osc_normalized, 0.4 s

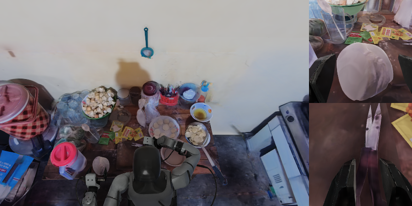R 254 35 29, 7 70 -71, 100 -10 1, 28. L 92 294 144, 97 -4 -24, -4 -100 1, 78. Camera -166 -8 1190, 55 -2 -83, -3 -100 1

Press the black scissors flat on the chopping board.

[-0.030, 0.022, 0.024, 0.000, 0.000, 0.000, 1.00, 0.000, 0.000, 0.000, 0.000, 0.000, 0.000, -1.00]
